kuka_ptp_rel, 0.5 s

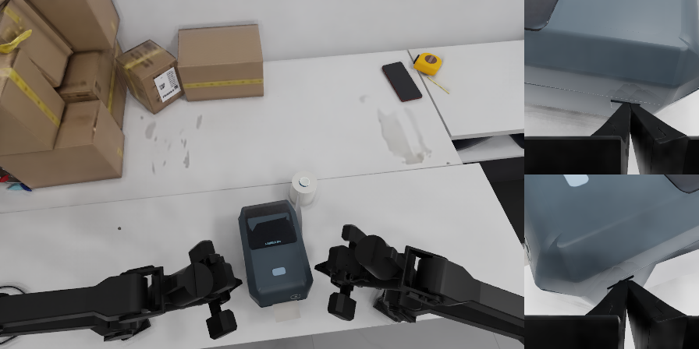R joints 13 21 21 -44 -3 -3, 72 -132 114, 26 68 -69, 94 -35 1, 0. L joints -18 47 24 -22 -7 -6, 53 55 110, 20 -69 -70, -96 -28 0, 0. Camera -81 3 851, 48 -2 -88, -6 -100 -1

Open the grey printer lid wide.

R: PTP_REL {A1 1.29, A2 1.77, A3 -0.27, A4 2.60, A5 0.17, A6 0.04}
L: PTP_REL {A1 -0.09, A2 2.94, A3 0.94, A4 1.94, A5 -0.07, A6 -0.07}
